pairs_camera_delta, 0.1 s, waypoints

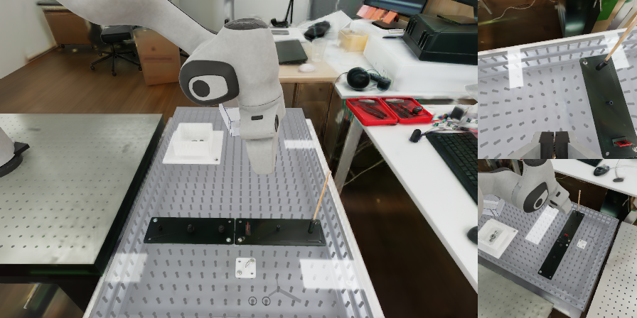R 75 -2 595, 23 77 60, -18 64 -75, 1. Camera 504, 0 -77 -63

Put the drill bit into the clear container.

position x=-10 y=-39 z=+32 rotation rx=-0.8 ry=-1.5 rz=+1.2 grip=-1
